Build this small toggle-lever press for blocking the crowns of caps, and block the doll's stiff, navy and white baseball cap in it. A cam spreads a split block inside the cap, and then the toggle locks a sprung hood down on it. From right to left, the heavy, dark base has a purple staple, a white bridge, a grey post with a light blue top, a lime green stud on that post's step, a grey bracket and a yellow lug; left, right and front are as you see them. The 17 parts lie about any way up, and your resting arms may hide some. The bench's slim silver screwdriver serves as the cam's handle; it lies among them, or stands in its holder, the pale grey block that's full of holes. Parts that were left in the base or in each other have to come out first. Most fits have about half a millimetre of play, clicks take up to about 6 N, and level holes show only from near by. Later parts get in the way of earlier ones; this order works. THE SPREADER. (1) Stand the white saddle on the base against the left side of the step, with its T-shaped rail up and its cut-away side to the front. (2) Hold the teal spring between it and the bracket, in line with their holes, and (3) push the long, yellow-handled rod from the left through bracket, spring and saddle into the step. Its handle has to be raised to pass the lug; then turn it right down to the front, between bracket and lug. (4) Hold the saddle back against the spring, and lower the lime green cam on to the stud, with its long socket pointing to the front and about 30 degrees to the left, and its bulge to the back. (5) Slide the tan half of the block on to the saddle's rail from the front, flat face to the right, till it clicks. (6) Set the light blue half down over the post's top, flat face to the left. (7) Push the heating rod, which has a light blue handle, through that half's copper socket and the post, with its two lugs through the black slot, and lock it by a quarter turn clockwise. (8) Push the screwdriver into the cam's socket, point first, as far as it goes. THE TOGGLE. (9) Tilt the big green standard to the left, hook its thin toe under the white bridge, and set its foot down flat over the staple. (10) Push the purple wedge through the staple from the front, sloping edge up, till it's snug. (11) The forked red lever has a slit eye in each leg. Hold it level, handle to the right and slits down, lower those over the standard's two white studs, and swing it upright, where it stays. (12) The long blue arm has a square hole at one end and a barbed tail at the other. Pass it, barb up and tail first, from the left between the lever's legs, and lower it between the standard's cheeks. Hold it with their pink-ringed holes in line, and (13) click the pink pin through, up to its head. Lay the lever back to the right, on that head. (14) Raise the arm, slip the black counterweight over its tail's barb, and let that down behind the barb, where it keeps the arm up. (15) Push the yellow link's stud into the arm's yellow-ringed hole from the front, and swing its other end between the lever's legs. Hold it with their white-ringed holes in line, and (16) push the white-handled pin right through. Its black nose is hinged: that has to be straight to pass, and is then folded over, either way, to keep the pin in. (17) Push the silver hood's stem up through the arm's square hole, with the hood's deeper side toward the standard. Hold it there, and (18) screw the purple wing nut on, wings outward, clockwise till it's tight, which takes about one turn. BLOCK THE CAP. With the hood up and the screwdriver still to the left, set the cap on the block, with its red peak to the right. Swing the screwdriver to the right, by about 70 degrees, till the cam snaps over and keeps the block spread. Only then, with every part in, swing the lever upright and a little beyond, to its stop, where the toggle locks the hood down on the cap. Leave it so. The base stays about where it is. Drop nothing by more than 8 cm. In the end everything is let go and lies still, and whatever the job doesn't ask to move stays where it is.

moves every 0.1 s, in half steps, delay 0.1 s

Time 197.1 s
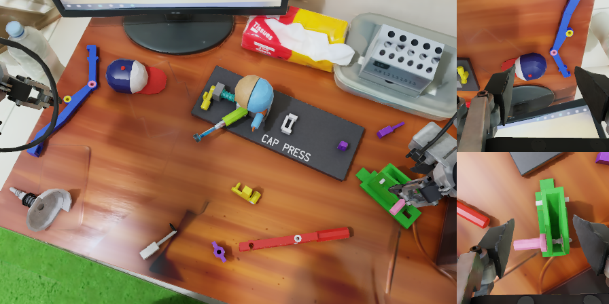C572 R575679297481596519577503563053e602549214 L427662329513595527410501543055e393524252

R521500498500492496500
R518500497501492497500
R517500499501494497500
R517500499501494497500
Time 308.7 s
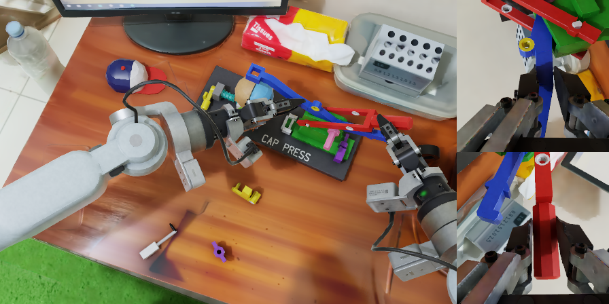C572 R564666319481543588443422525020e621588186 L536679333591521534473596512015e392653257

R507510497503500507490
R507510497503502507490
R509512496504502509490
R507510497502500506490
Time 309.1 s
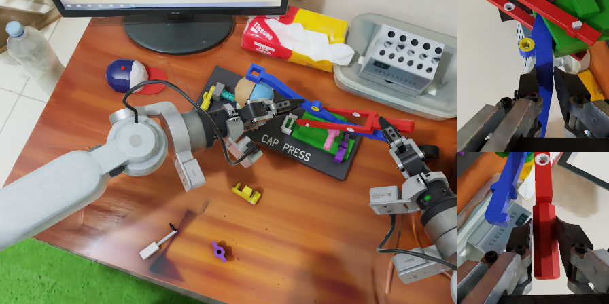C572 R566668319478538590448418523020e621590185 L536679333591521534473596512015e392653257

R504504498
hold
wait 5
R502502499500500500520
R500500500500500500520
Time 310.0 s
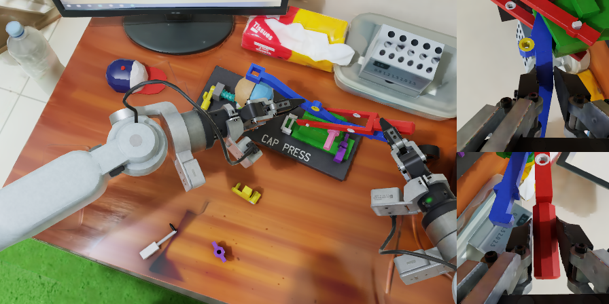C572 R566668319478538590448417522020e621590185 L536679333591521534473596512015e392653257

R500500500500500500518
R498496501500500500507
R501492491
R503486481
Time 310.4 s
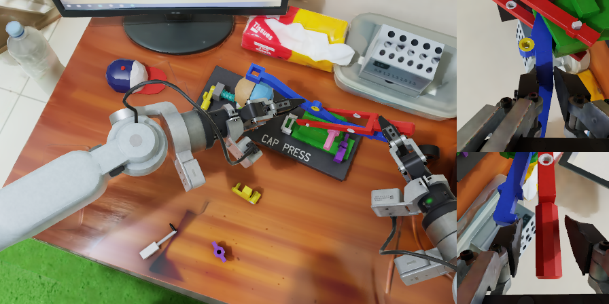C572 R566668318478539590448417523038e621590182 L536679333591521534473596512015e392653257

R507476465
R510466455
R511458448
R510456446
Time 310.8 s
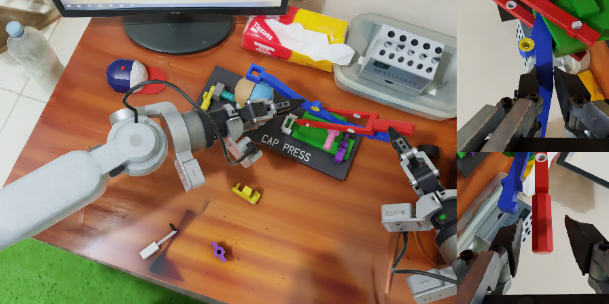C572 R569663309478539589448418523038e621589173 L536679333591521534473596512015e392653257

R504470468
R499486492
R496496500
hold
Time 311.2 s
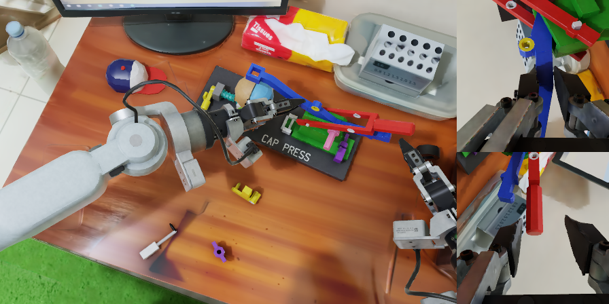C572 R570660305478539590449417523038e620589164 L536679333591521534473596512015e392653257

hold
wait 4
R511490506488508503512 L502494499504500509490
R522478511474516506512 L504488498509500516490
R521470515473518507509 L507484497511500521490
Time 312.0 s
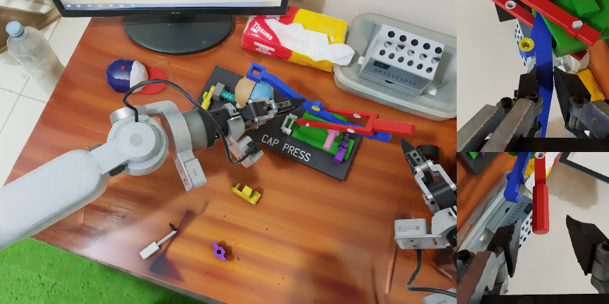C572 R572659306483547586452419535047e620588165 L537678333590526535468594514015e392653258

R518482517474516506500 L507484495511500521490
R519498516473516509500 L507484495510500520490
R525504518473516507500 L507484495510500520490
R530510520473518507500 L508484494510502520490
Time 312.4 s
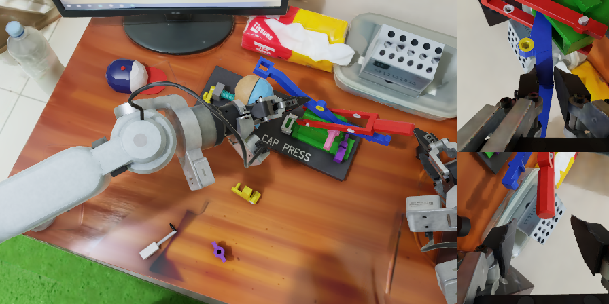C572 R576659307489564576462427557049e620585171 L538675332585536538454587520015e393650262

R531514522473518507500 L510484494510502520490
R534520520473518507500 L510486494510500520490
R536524520473520507500e497496562 L510486494511500521490
R537528522470520506500e496498564 L512486493511502521490
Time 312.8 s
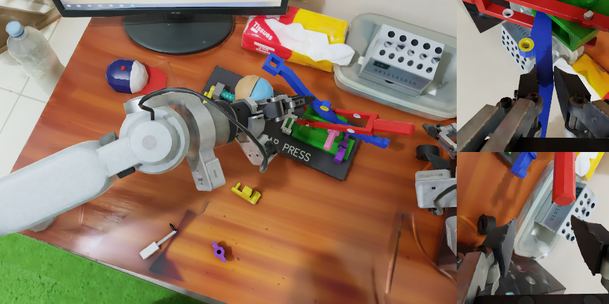C572 R582664310495578562475439575049e620582183 L539672331579546540442577526015e397648267

R534532520471518508500 L512486493510502520490
R535532522473520507500 L512488493510500520490
R538536519471520508500 L512488493510500520490
R534538519471520508500 L512488493510502520490
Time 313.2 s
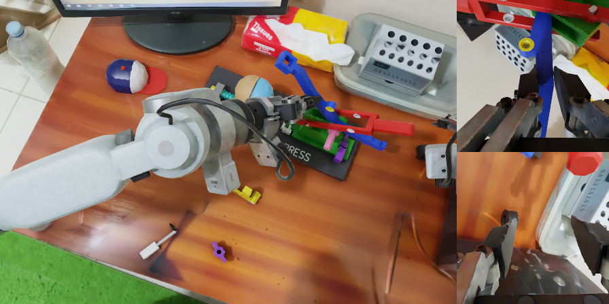C572 R587670312497589546487454588049e619581195 L541670331573553543433568530015e402647271

R536540520471520508500 L512488493510502520490
R534544519471520508500 L514488492511502521490
R534546519471520508500 L514490492511502521490
R530550516471520508500 L508494494507500512490
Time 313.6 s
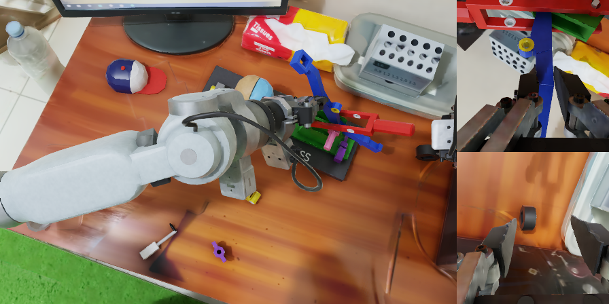C572 R593678315496596527501473596049e614581210 L543668330565560547424555535015e408645276

R528548515473518507500 L505496496
R522532511482512503500
R518528508488510503500
R511530506490508502500
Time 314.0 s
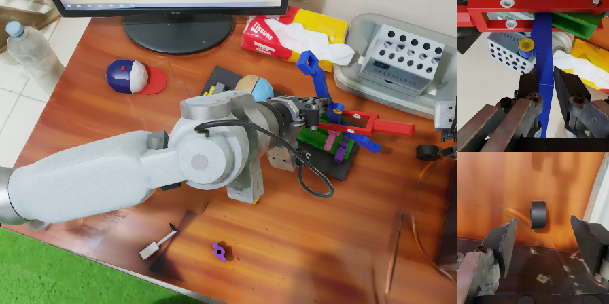C572 R597686317494599510512490599049e608585223 L544668329562561548422551536015e411644278

R509532505490508502500
R506524504493506503500
R507520501494504502500
R505518502494504502500
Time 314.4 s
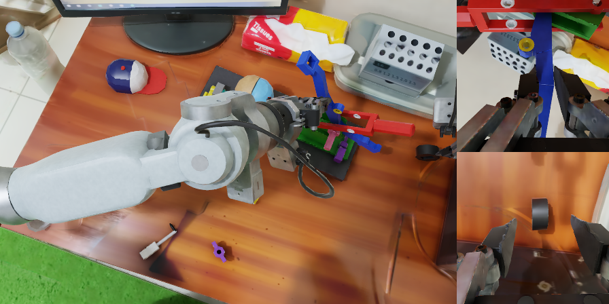C572 R599691318493600505516496599049e605588228 L544668329562561548422551536015e411644278

R502516504494504502500
R503516503494504502500
R503516501494504502500
R501512502
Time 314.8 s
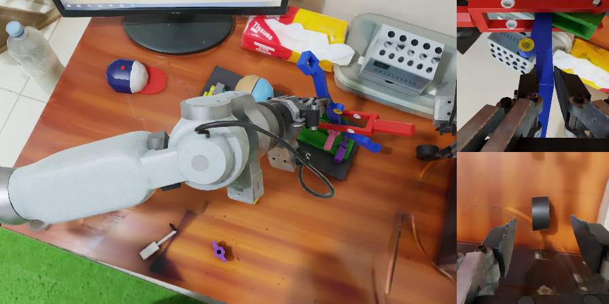C572 R600694318492600502518500598049e603590231 L544668329562561548422551536015e411644278

R499506503
hold
R496502500
R496502500
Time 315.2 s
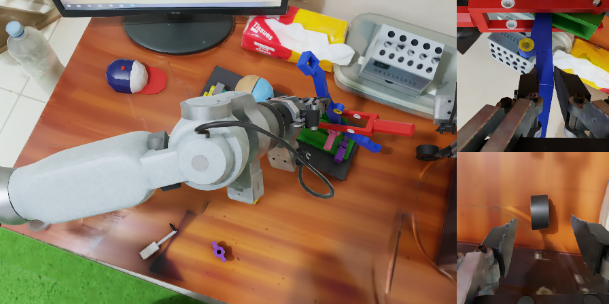C572 R600695318491600501519501598049e602591232 L544668329562561548422551536015e411644278

R496502500
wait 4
R497516499501500497500
R496528500500500496500
R496532495
R498526496
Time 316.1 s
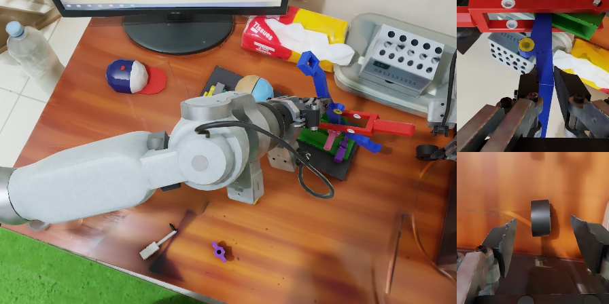C572 R598699318493600501519500598049e602592233 L544668329562561548422551536015e411644278

R502520499
R504518500
R503516501
R504516498
